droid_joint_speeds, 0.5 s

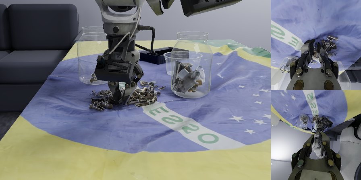R joints 45 -44 -69 -83 123 44 36, 447 -256 243, 4 61 -79, -95 -22 -21, 13. L joints 16 -99 12 -49 35 -41 -60, 393 -60 25, 0 1 -100, -95 31 0, 6. Camera 371 -774 266, 7 95 -29, 100 -7 0

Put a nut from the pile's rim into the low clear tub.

[0.00, 0.00, 0.00, 0.00, 0.00, 0.00, 0.00, 0.88, -0.04, 0.04, -0.03, -0.09, -0.06, 0.01, -0.08, 1.00]
